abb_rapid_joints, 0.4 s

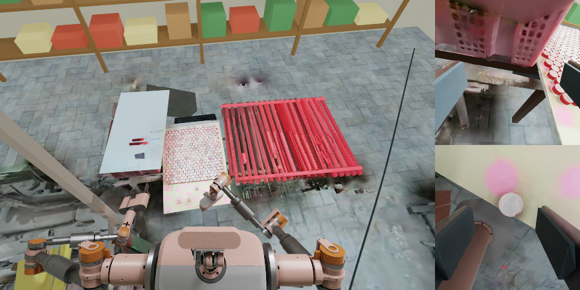R joints 137 -106 -131 -73 21 109 10, 379 24 38, 10 10 -99, 63 -77 -1, 49. L joints 48 28 12 -122 40 69 -131, 454 418 99, 93 0 -37, 11 -95 27, 78. Camera -98 -21 1359, 56 0 -83, 0 -100 0
T_ROB_R: MoveAbsJ [136.5,-106.5,-130.8,-72.6,20.7,108.7,10.2], vmax, fine, tool0;
T_ROB_R: g_MoveTo 49.0;
T_ROB_L: MoveAbsJ [48.4,27.5,11.7,-121.8,39.9,69.0,-130.9], vmax, fine, tool0;
T_ROB_L: g_MoveTo 77.8;

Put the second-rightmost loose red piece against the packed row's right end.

T_ROB_R: MoveAbsJ [137.6,-105.6,-133.7,-69.4,22.8,105.0,11.3], vmax, fine, tool0;
T_ROB_R: g_MoveTo 48.3;
T_ROB_L: MoveAbsJ [48.1,27.5,11.5,-121.9,39.6,68.9,-130.8], vmax, fine, tool0;
